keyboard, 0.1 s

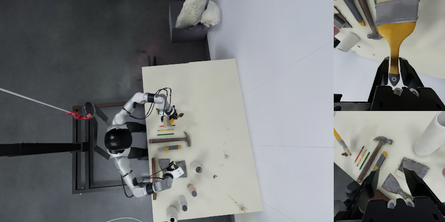R 66 1204 -144, 37 77 52, 56 26 -79, 50. L 78 1197 183, 50 82 -28, 5 30 95, 21. Camera 1360, 1 98 19, 100 -1 0

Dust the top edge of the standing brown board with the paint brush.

R> a3 r6 w7 i2 q1 j1 x1 L> r3 s16 k2 e1 x21
